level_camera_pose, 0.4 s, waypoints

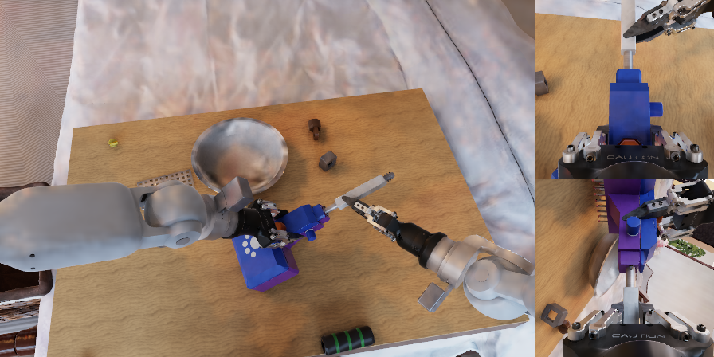R 158 735 407, -70 25 67, -46 -87 -15, 19. L 59 794 377, 69 68 24, 32 0 -95, 42. Camera 977, 0 85 53, 100 0 0
R540684352430525567454413485019 L515698344569568524532500405042

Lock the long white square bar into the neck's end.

R537685350430525567454412486004 L515698344570568523532500405028
